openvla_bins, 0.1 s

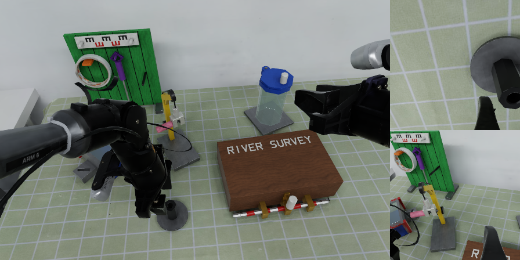R 170 -50 402, -47 -34 81, 88 -24 41, 37. L -65 135 560, 21 67 71, 10 -74 66, 48. Camera 588, -5 -66 -75

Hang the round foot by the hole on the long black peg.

128 128 128 128 128 128 98 128 131 131 128 130 131 124
